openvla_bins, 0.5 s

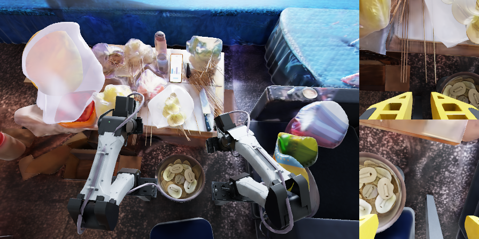R 186 125 886, -5 29 96, 99 -11 8, 81. L -192 25 822, 1 2 100, 100 1 -1, 17. Camera 1363, 0 -48 -88

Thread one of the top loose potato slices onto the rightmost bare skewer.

109 157 155 117 121 125 141 135 145 142 129 128 128 44
